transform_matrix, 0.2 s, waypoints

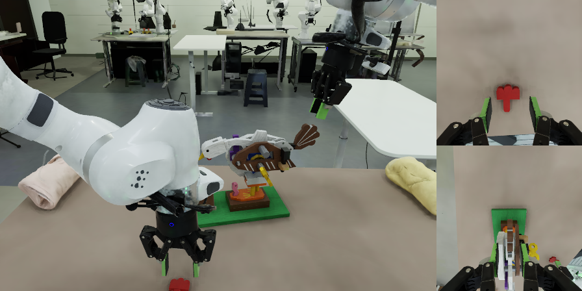R 617 -223 274, -4 20 -98, -97 -24 -1, 32. L 314 93 47, 0 -1 -100, -6 -100 1, 56. Camera -112 2 541, 89 4 -45, 4 -100 0
right matrix: 0.236 -0.971 -0.042 0.617 -0.951 -0.240 0.197 -0.223 -0.202 -0.006 -0.979 0.274; gripper: 0.032
left matrix: 0.998 -0.058 0.003 0.314 -0.058 -0.998 -0.007 0.093 0.003 0.007 -1.000 0.047; gripper: 0.056

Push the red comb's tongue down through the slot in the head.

right matrix: 0.238 -0.970 -0.042 0.617 -0.950 -0.242 0.196 -0.223 -0.201 -0.007 -0.980 0.274
left matrix: 0.998 -0.063 0.000 0.314 -0.063 -0.998 -0.010 0.095 0.001 0.010 -1.000 0.044
